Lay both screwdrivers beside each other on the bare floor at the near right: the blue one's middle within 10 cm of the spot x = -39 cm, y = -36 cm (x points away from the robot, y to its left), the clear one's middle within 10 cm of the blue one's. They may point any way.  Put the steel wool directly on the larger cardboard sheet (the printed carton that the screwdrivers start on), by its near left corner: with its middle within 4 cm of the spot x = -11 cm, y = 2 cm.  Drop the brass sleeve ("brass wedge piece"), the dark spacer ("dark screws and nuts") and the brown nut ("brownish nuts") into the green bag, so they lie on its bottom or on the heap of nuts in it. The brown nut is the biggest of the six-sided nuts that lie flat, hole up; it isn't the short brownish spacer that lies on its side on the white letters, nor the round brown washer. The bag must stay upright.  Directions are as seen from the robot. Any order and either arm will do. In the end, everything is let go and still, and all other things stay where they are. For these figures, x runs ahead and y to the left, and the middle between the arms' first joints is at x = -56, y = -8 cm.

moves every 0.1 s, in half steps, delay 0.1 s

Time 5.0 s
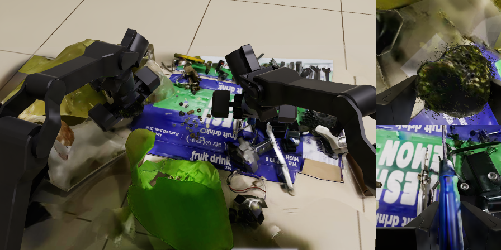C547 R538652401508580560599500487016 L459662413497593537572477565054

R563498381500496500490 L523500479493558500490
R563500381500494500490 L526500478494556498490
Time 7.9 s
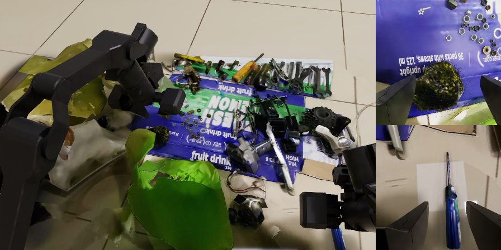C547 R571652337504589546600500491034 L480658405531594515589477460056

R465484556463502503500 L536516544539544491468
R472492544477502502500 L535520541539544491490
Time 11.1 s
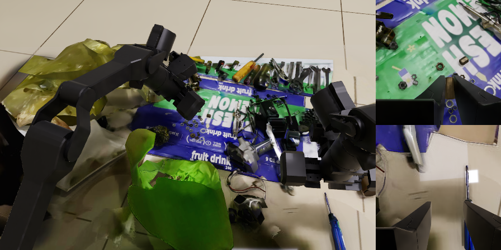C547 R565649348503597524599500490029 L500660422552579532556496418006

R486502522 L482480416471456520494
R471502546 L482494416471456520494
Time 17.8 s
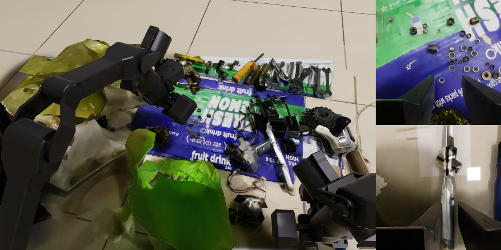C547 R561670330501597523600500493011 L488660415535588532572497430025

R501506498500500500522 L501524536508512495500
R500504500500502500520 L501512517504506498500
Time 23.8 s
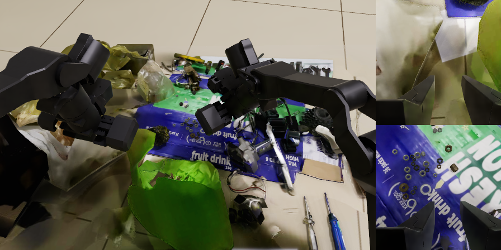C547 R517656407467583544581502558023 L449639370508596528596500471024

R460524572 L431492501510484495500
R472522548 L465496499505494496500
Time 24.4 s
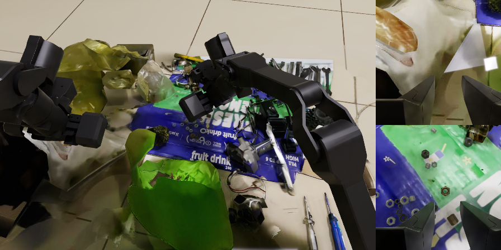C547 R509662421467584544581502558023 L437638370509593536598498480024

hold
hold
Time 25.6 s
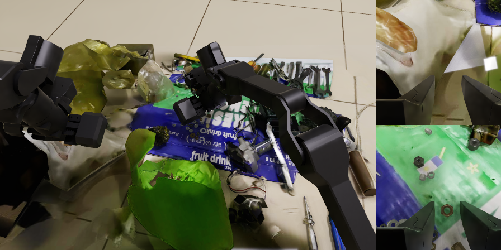C547 R505670426469583547584501554017 L437638370510593536598498480024

R497504501500500500490
R500504500500500500493
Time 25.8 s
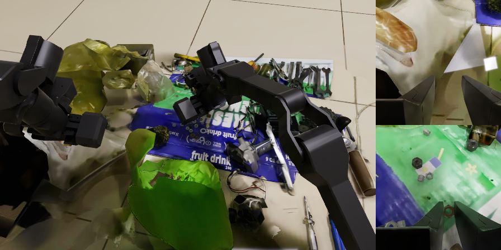C547 R505670426469583547584501554008 L437638370510593536598498480024

R500504500498500499493
R501504498498500499493
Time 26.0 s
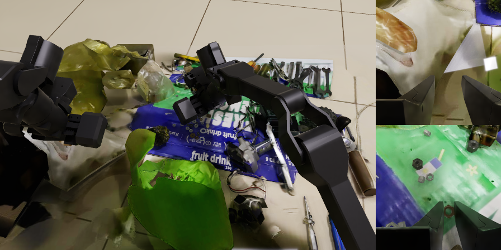C547 R505670426469583547584501554008 L437638370510593536598498480024

hold
R501504498
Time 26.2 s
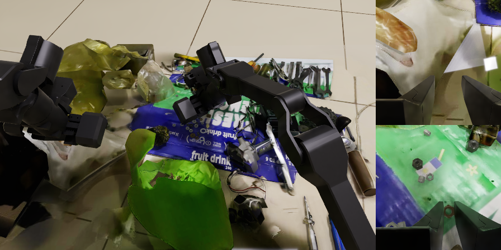C547 R505670426469583547584501554008 L437638370510593536598498480024

hold
hold
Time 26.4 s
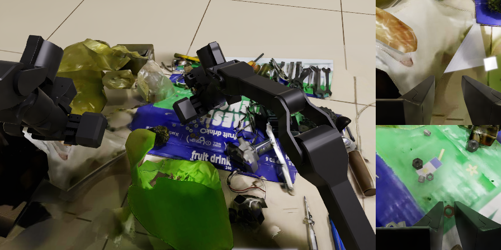C547 R505670426469583547584501554008 L437638370510593536598498480024

R498476496
R499450490
R496412472499508502494
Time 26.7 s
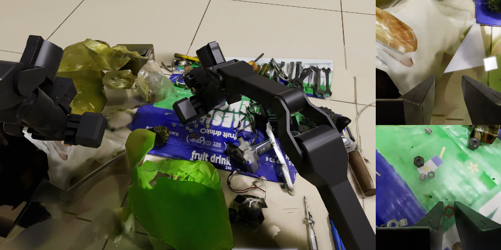C547 R505669425469584545584501554008 L437638370510593536598498480024

R496386457498518503493
R490414418484534499494
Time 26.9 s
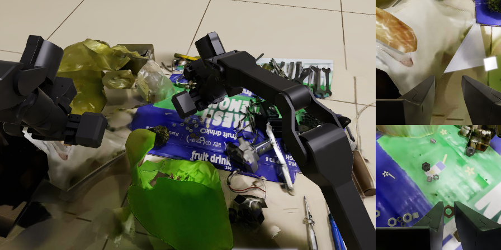C547 R505660422471584546586502551008 L437638370510593536598498480024

R489452389470546495494
R489484379465552495494
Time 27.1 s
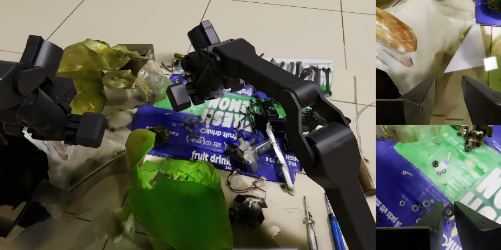C547 R504652417475585546590503544008 L437638370510593536598498480024

R491496386470552495494
R491500386472550496493
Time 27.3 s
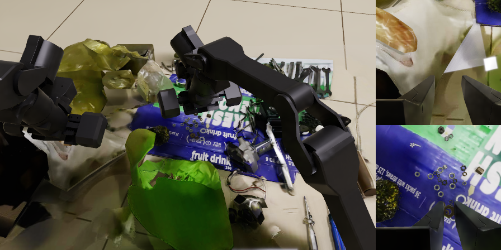C547 R502651401487592536597505522008 L437638370510593536598498480024

R489500382472550496493
R489506379473546497493
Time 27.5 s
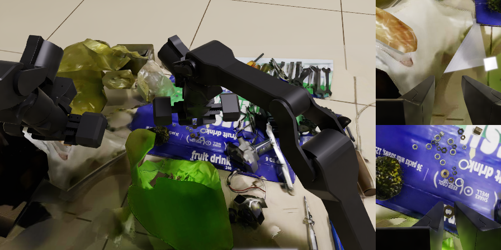C547 R501651390496596528600503504008 L437638370510593536598498480024

R487510378478544498494
R490530404487526499494
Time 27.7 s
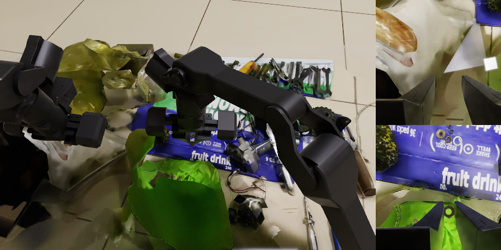C547 R500652377501598520599501488008 L437638370510593536598498480024

R490544430496508500494
R493544462
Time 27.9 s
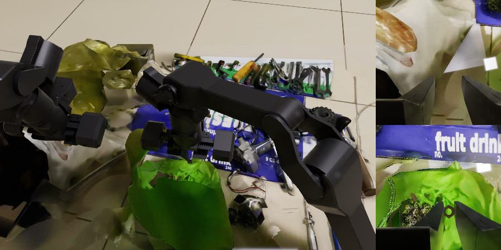C547 R499655368504599516598499480008 L437638370510593536598498480024

R496534481
R498514496502500501520
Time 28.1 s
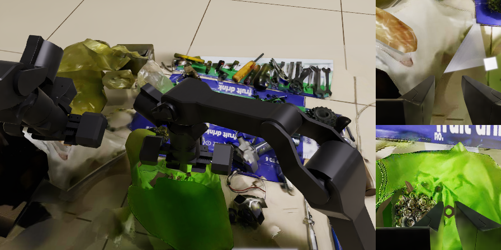C547 R498660364504599516598499481008 L437638370510593536598498480024

R499504502502500501520
R498496503501500503517
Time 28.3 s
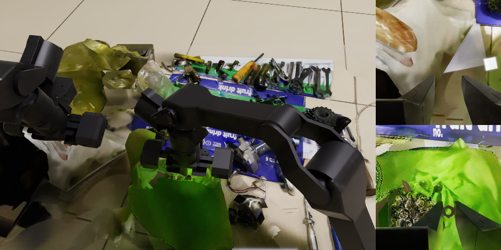C547 R498661364504599516598499481009 L437638370510593536598498480024

hold
R497496501
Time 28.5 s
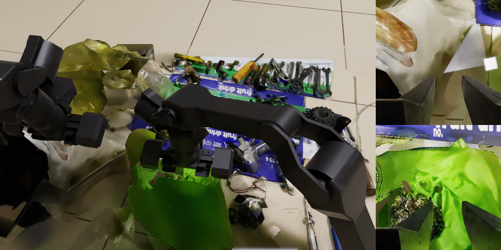C547 R498661364504599516598499480025 L437638370510593536598498480024

R499496502
hold
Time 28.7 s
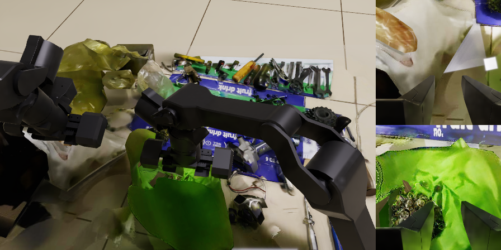C547 R498661364503599516598500480025 L437638370510593536598498480024

hold
hold
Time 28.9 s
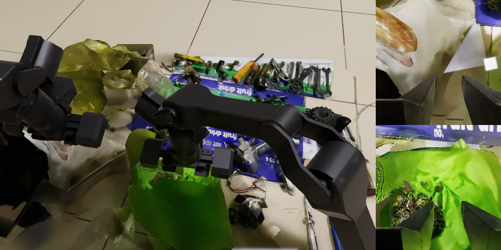C547 R498661364503599516598500480025 L437638370510593536598498480024

hold
R498474499
R501450498
R501428498
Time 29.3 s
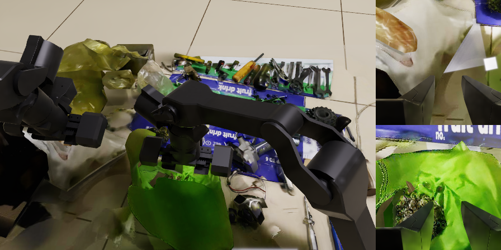C547 R498658364503599516598500480025 L437638370510593536598498480024

R502420497
R500428500
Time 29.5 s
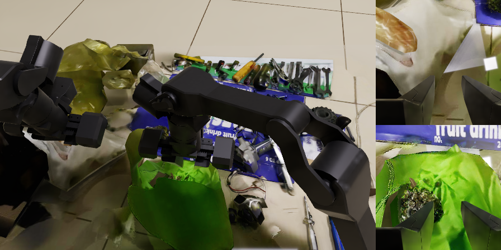C547 R498653364503599516598500480025 L437638370510593536598498480024

R501442498
R500472500
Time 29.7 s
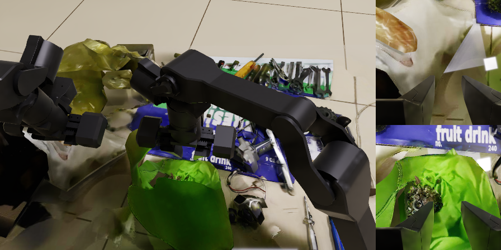C547 R498643364503599516598500480025 L437638370510593536598498480024

R500494500
hold
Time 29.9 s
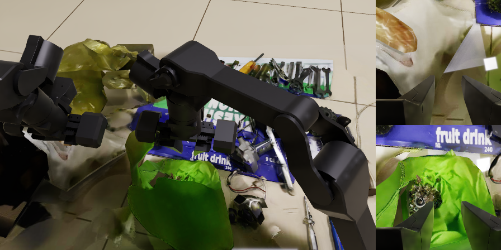C547 R498641364503599516598500480025 L437638370510593536598498480024

hold
hold
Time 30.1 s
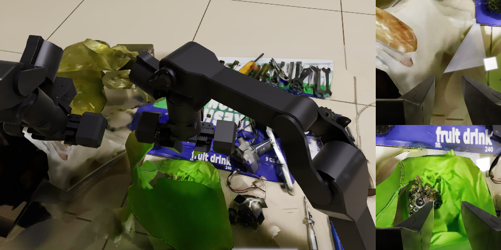C547 R498641364503599516598500480025 L437638370510593536598498480024

hold
hold
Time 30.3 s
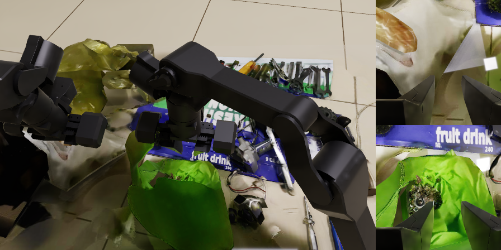C547 R498641364503599516598500480025 L437638370510593536598498480024

hold
hold
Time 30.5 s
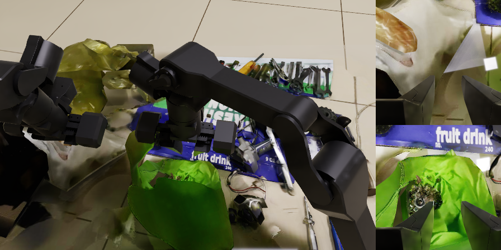C547 R498641364503599516598500480025 L437638370510593536598498480024

hold
hold
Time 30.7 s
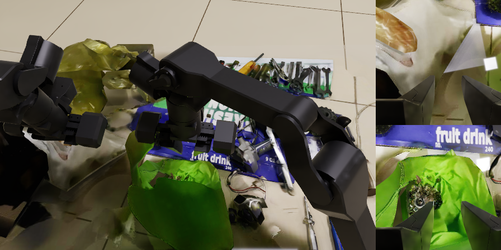C547 R498641364503599516598500480025 L437638370510593536598498480024

hold
hold
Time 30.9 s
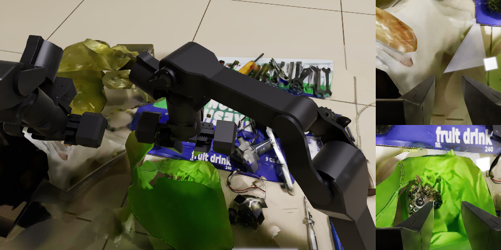C547 R498641364503599516598500480025 L437638370510593536598498480024

hold
hold
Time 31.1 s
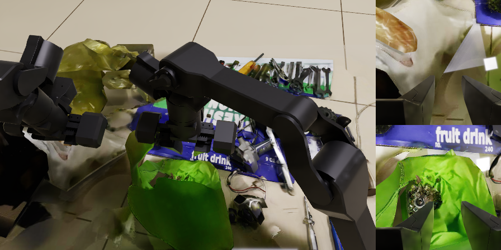C547 R498641364503599516598500480025 L437638370510593536598498480024

hold
hold
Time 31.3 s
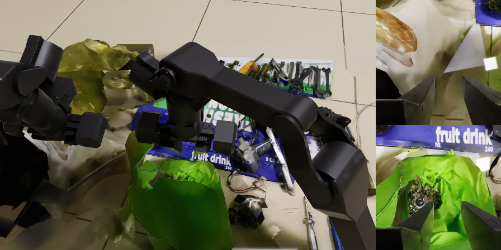C547 R498641364503599516598500480025 L437638370510593536598498480024

done
